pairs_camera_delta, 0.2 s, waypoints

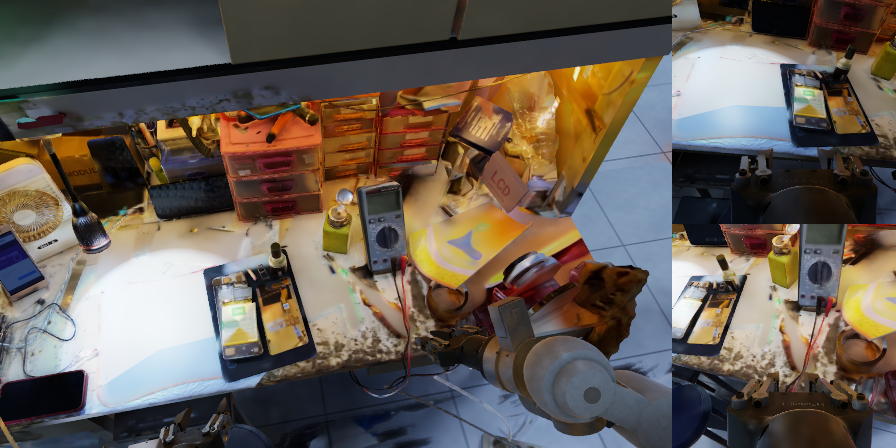R 154 192 847, -39 4 92, 88 -26 39, 29. L -207 291 797, -3 -21 98, 97 -24 -2, 55. Camera 923, 0 -56 -83

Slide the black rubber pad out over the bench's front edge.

R: position x=-22 y=+3 z=+7 rotation rx=-1.2 ry=+0.2 rz=+0.5 grip=-1 | L: position x=+0 y=-2 z=+13 rotation rx=-0.7 ry=+0.3 rz=-0.7 grip=-9
